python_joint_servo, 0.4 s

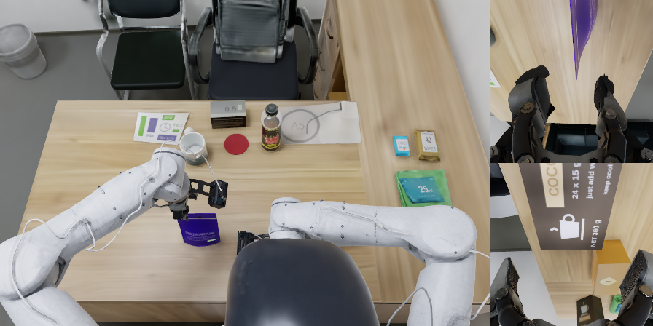R joints 17 -69 -24 -103 0 -7 70, 341 -48 151, 0 0 -100, 100 -3 0, 120. L joints -19 -42 13 -98 7 -44 -75, 434 219 246, 6 -1 -100, -100 7 -6, 48. Camera 67 32 1214, 46 2 -89, 1 -100 -2
right.servo_j([0.291, -1.198, -0.423, -1.797, -0.008, -0.119, 1.221])
right.gripper.move(0.120)
left.servo_j([-0.325, -0.734, 0.229, -1.718, 0.116, -0.774, -1.307])
left.gripper.move(0.048)

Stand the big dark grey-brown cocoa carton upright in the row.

right.servo_j([0.309, -1.234, -0.467, -1.786, 0.010, -0.103, 1.179])
left.servo_j([-0.392, -0.642, 0.271, -1.863, 0.238, -0.762, -1.201])
left.gripper.move(0.049)
